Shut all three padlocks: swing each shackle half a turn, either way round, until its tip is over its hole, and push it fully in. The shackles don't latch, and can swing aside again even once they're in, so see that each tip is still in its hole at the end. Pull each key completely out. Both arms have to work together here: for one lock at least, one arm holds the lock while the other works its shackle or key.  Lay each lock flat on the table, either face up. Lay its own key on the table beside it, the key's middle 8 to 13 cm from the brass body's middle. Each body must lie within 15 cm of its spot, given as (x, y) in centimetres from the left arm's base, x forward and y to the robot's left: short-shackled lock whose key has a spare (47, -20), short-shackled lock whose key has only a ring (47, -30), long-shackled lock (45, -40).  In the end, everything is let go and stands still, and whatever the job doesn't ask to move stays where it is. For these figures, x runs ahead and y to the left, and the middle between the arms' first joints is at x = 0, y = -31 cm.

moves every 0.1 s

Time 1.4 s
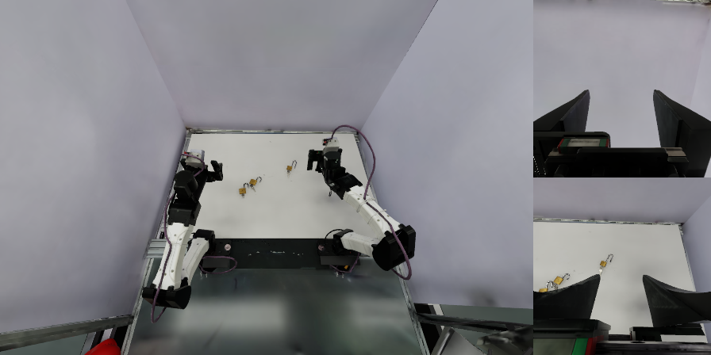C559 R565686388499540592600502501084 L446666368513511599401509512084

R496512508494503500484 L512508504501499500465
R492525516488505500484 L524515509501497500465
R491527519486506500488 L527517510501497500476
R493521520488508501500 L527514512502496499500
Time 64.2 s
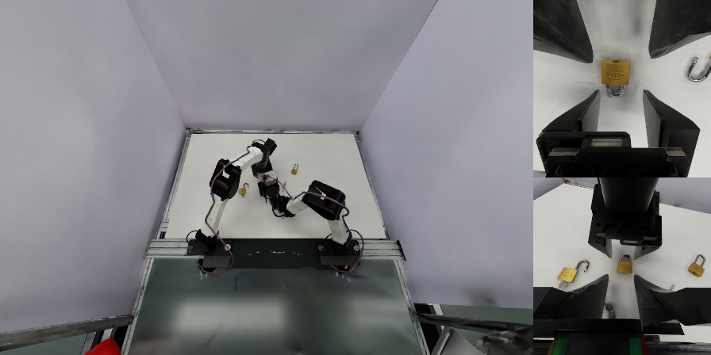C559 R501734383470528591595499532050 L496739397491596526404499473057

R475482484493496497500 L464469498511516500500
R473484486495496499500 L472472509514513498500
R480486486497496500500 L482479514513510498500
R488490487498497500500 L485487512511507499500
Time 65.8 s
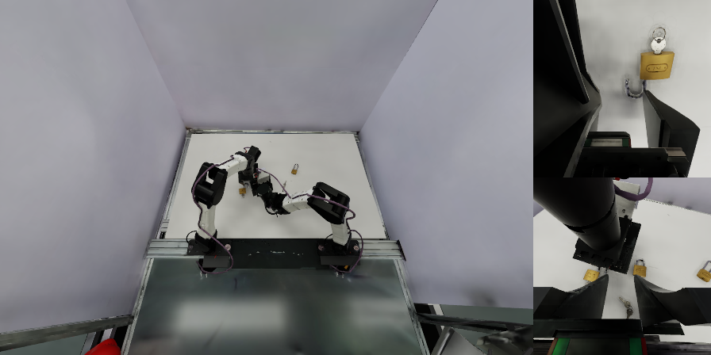C559 R492727380466532588593501536050 L480742386496596526401499489057

R502504500 L495483518510499500500
R502504500 L495483517510499500500
R502504500 L495483517510499500500
R502504500 L496484516509499500500
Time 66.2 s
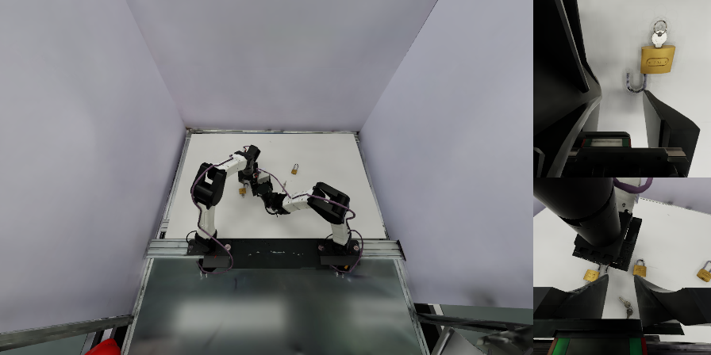C559 R492727380466532588593501536050 L480740388497595530401501489057

R502504500 L496489512507499501500
R502504500 L496496506504499501500
R502504500 L498501502
R502504500 L498502500
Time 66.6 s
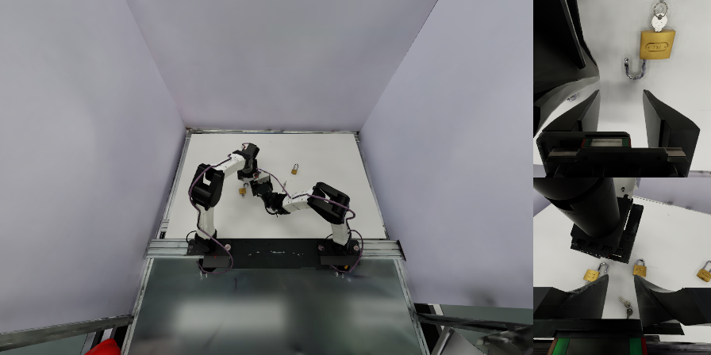C559 R492727380466532588593501536050 L479737391497594535401501489057

R502504500
R501503500
R501503500
R501502500
R501502500
hold
L501501498
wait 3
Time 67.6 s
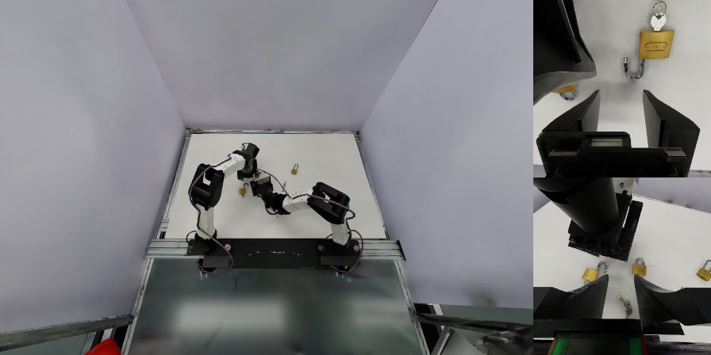C559 R492728379466533588593501536050 L479737391496594535401501488057

hold
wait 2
L500507498500501500492
L500512498501501499492
L499515497501501499494
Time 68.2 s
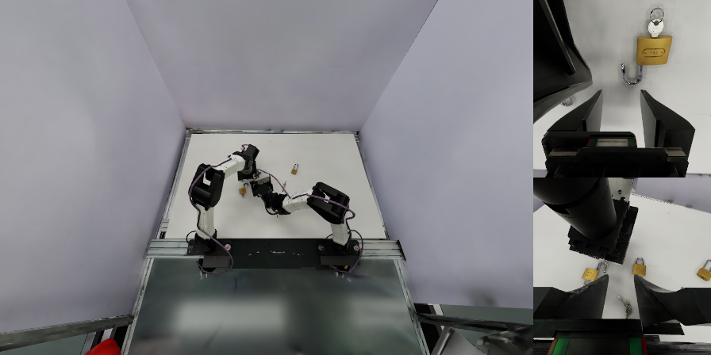C559 R492728379466533588593500536050 L478740389496594534401500488050

L501513499
L503508502503501498500
L503506503503501498500
L502505502
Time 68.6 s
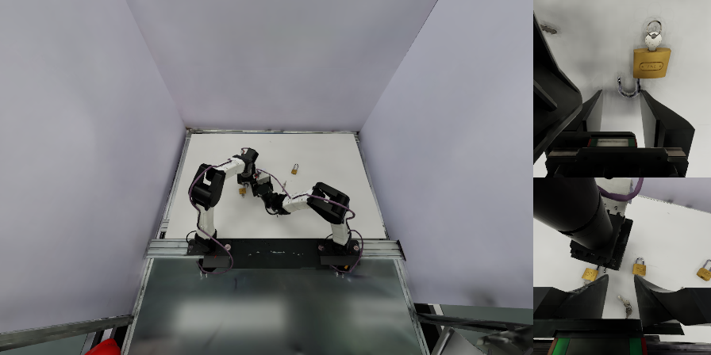C559 R492728379466533588593500536050 L477744388496594534401500488050

L501504501501501499500
L501504499
L501502500
L502502501
